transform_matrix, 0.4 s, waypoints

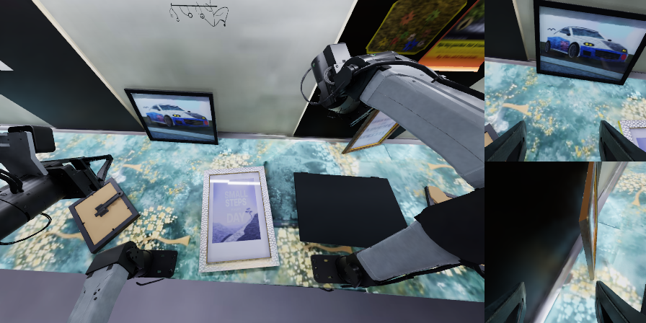R 430 -328 239, 43 -73 -53, -88 -47 -8, 59. L 216 343 266, 86 2 -51, 7 -99 8, 60. Camera 64 1 553, 48 2 -88, 2 -100 -1
right matrix: 0.193 -0.882 0.431 0.430 -0.501 -0.466 -0.729 -0.328 0.844 -0.075 -0.531 0.239; gripper: 0.059
left matrix: 0.511 0.070 0.857 0.216 0.101 -0.995 0.020 0.343 0.854 0.076 -0.515 0.266; gripper: 0.060

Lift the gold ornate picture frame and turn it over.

right matrix: 0.281 -0.913 0.295 0.405 -0.441 -0.397 -0.805 -0.349 0.852 0.096 -0.514 0.228; gripper: 0.060
left matrix: 0.510 0.071 0.857 0.216 0.101 -0.995 0.022 0.343 0.854 0.075 -0.514 0.267
